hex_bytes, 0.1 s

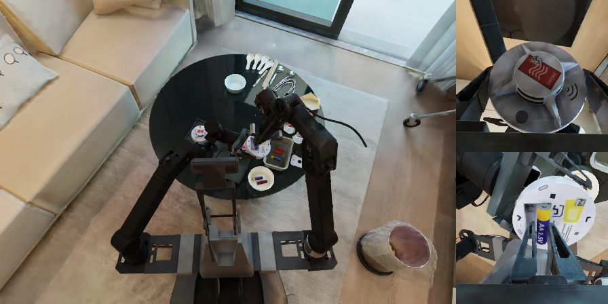R 107 818 473, -31 95 5, 95 31 -2, 13. L 110 857 471, 88 -16 -45, 47 10 88, 96. Camera 1129, 0 88 47, 100 0 0

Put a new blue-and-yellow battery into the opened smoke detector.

7F87FA817800800800FFF8098027FE80080080074D
